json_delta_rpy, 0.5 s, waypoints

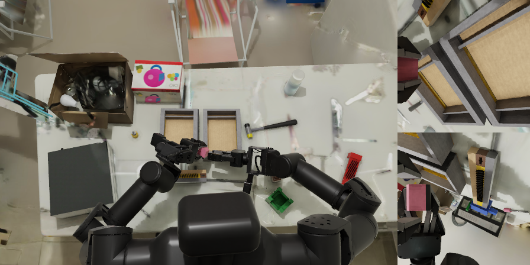R 354 -22 135, 22 95 -22, -39 29 87, 57. L 380 21 123, 26 -52 -81, 81 -34 48, 30. Camera 36 23 1308, 33 0 -94, -3 -100 -1

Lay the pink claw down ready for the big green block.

{"right": {"position": {"x": -0.7, "y": -7.0, "z": 1.2}, "rotation": {"roll": 0.0, "pitch": -0.1, "yaw": -0.1}}, "left": {"position": {"x": -40.8, "y": 63.7, "z": 29.2}, "rotation": {"roll": 11.2, "pitch": -24.5, "yaw": -21.2}, "grip": 0.00}}
